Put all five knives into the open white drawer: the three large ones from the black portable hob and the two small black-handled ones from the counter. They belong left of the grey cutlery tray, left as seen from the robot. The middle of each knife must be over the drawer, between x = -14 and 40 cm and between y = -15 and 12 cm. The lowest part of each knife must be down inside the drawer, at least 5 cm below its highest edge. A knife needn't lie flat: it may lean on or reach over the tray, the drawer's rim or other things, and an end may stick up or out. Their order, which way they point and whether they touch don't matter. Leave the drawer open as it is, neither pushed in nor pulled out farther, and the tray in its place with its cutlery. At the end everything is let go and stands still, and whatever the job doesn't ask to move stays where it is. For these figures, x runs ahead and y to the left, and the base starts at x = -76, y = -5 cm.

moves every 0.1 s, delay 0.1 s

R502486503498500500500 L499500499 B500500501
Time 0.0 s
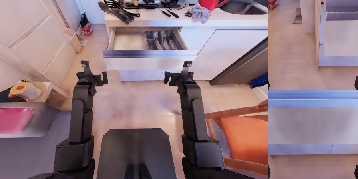C560 R562600338497537593600501502099e576610223 L448599336497537593600501503099e441610219

R502472505495499501500 L498500499
R503462508 L498500499
R506455509502499499500 L496500498
R507463505496500499500 L494500496
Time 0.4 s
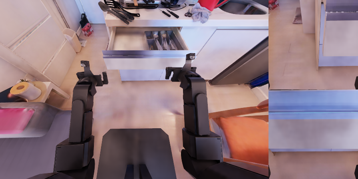C560 R562593339496546589600502503099e577610231 L448599336497537593600501503099e441610219

R507454508498500500500 L492500495
R504458508 L492500495
R506463506501499499500 L491500495
R506466504496499499500 L491500495
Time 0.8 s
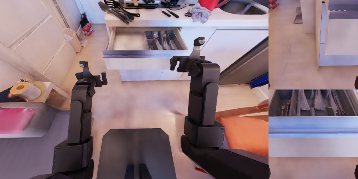C560 R564581341496552585600502503099e579607244 L447599335498537593600501502099e440610218

R508454509498499499500 L489500493
R505459508 L491500495
R506465505500500499500 L491499494
R505469503495500500500e557463534 L490499494
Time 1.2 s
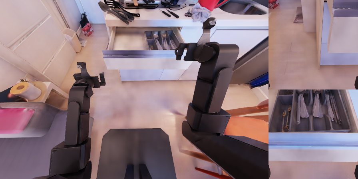C560 R566569343497558581600502503099e589598258 L445600334497537593600501503099e438609216

R506455509498499500500e617414545 L488500492
R511464506499497491500 L490499494
R510469503498498490500 L490499494
R492473503495497500500e546417528 L490499494
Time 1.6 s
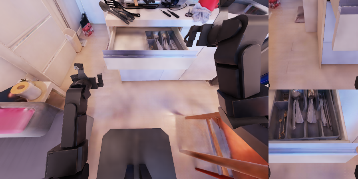C560 R569556346494562579600507501099e616572270 L443600332498537593600500502099e436609214

R504460505496497493500e546404526 L487499493
R511463505500500495500 L489500493
R504474505497499497500 L491499494
R500479505492498499500e511446509 L491499494
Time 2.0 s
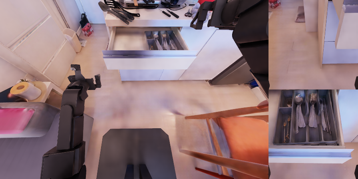C560 R568544347493567574600504506099e628545277 L439600330497537593600501503099e434608212

R511459510496500497500 L488499493
R516466510499503498500 L490499494
R510476508496502499500e505459500 L491499494
R506478507492500499500e503452500 L492498494
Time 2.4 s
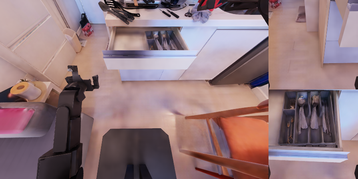C560 R570532349494570571600502507099e630529280 L437600329497537593600501503099e433607210

R514457511497502497500 L489499493
R514468509498503499500 L491498495
R510478508495502500500 L492499495
R508478507493501499500e498462495 L494499496
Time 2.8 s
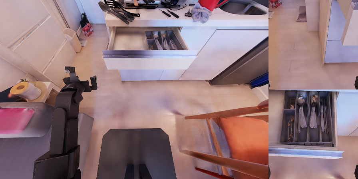C560 R571521351494576564600501508099e630511280 L434600327497537593600501503099e431607209

R511467509497502499500e497459494 L493499495
R510470508498502500500 L494499496
R508485507497502500500 L495499497
R505491506497501500500 L496499497
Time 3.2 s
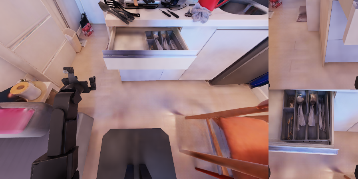C560 R574510353496578563600500506099e629500278 L433600327497537593600501503099e430606208

R502490504497500500500e496480496 L496499497
R501488504e496478495 L495499497
R502489505499500499500 L496498497
R501493504 L496498497
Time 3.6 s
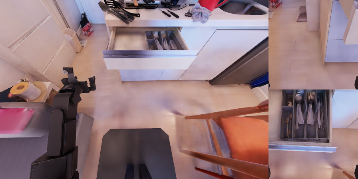C560 R575507354496580560600500506099e628494276 L433600326497537593600501503099e430606207

R499494504 L497499497
R497492503498499500500e494481497 L496499497
R496493503e493477495 L497499498
R500492504
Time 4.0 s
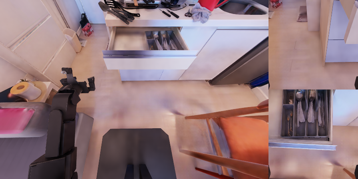C560 R576504355497581558600500506099e628490275 L432600326497537593600501503099e429606207

R497498502
R496502502
R496501502
R496501502
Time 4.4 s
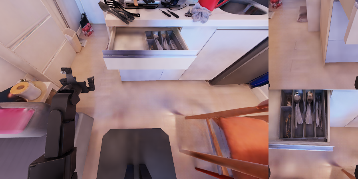C560 R577503355497581558600500506099e627488274 L432599326497537593600501503099e429606207

R496501502
R496501502
R498501501
hold
hold
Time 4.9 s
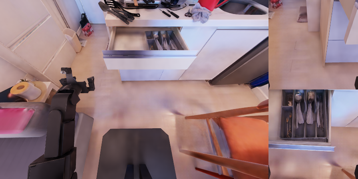C560 R576503356496581558600500506099e627487275 L432599326497537593600501503099e429606207

hold
B505501500
B510502501
B514503501
B518504501
B520505501
B520505501
B521506501
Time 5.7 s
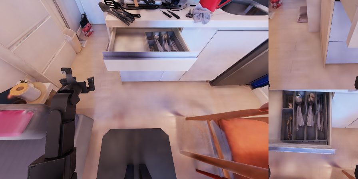C560 R572501357497581558600500505099e623485275 L429597328498537593600501502099e425603209

B520506501
B520506501
B520506501
B520505501
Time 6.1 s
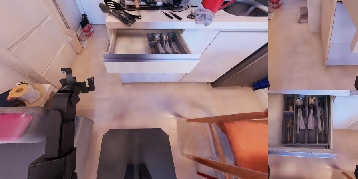C560 R572502353497581558600500506099e623486272 L429598324498537593600501502099e425604205

B521505501
B521505501
B521505501
B520505501
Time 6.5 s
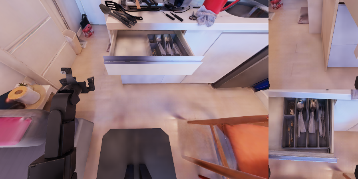C559 R574500357497581558600500505099e624484275 L430596329499537593600501501099e425603211

B520506501
B520506501
B520506501
B520506501
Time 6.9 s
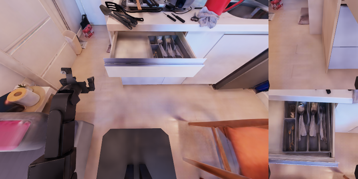C560 R574502356497581558600500506099e625486275 L430598327498537593600501502099e427604208

B520505502
B520505502
B520505501
B521505501
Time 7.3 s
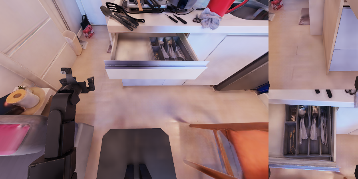C560 R573501358496581558600500507099e624485277 L430597328497537593600501503099e427603209

B521505501
B521506501
B521506501
B520506501
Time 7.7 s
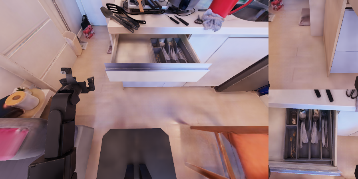C560 R571504358496581558600500507099e623488278 L428600327496537593600501504099e426606208

B520505501
B520505501
B520505501
B520505501
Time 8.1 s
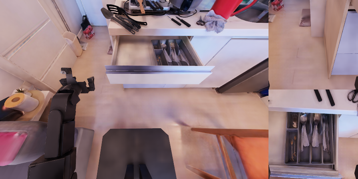C560 R573500354497581558600500505099e623484273 L429597327499537593600501501099e424603208

B520506501
B520506501
B520506501
B520505502
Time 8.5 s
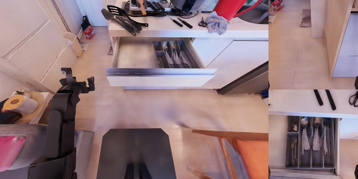C560 R574501357496581558600500507099e626485277 L430597326496537593600501504099e429603207

B521505502
B521505501
B521505501
B521506501
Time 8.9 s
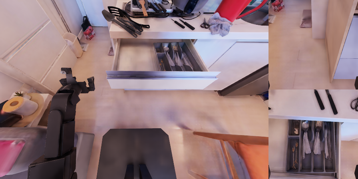C560 R572503353497581558600500506099e623487272 L428599324497537593600501502099e425605205

B520506501
B520506501
B520505501
B520505501
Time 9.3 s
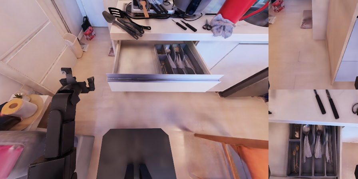C560 R570498360496581558600500507099e622482279 L427594329497537593600501503099e425600211

B520505501
B520505501
B520506501
B520506501
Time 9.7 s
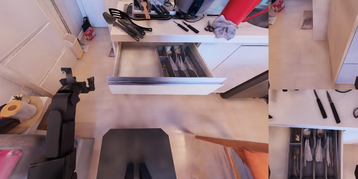C560 R574500359496581558600500507099e626484279 L431596329497537593600501503099e429603210

B521506501
B521505501
B521505502
B520505502
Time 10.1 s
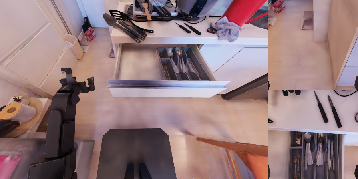C559 R573501357497581558600500506099e624485276 L430597327497537593600501503099e427604208

B520505501
B520505501
B520505501
B520506501
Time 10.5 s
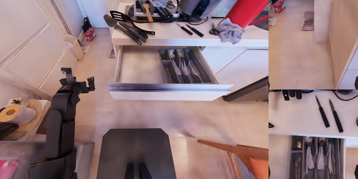C560 R572498360496581558600500507099e623482279 L429594329497537593600501503099e426600210

B520506501
B520506501
B521506501
B521505501
